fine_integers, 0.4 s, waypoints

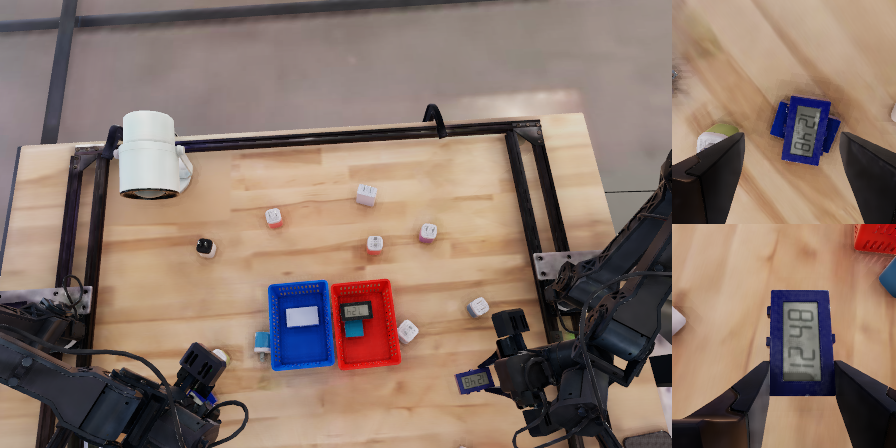R -136 -279 81, -8 60 -80, 99 15 1, 33. L -143 207 103, -1 -14 -99, -78 62 -8, 51. Camera -152 -25 942, 33 -2 -94, -8 -100 0
-13587,-27928,8121,-16894,-19683,-5801,3284,-14304,20667,10263,13319,-27661,1902,5124

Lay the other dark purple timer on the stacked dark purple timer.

-15914,-17032,10201,-17853,-19070,-6083,0,-16285,12031,13670,16045,-22614,5815,5960
